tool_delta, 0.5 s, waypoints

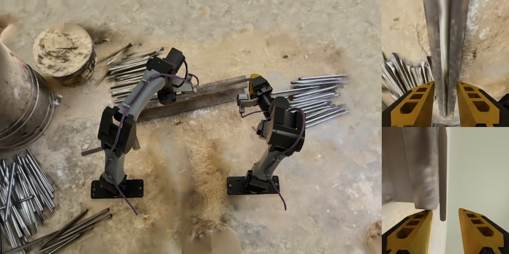R 235 1148 488, -41 12 91, -4 -99 11, 42. L -96 1143 424, 0 100 1, 22 1 -98, 33. Camera 1248, 0 97 25, 100 0 0

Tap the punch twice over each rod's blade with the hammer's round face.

R497500464517501508499 L498501458509509500501
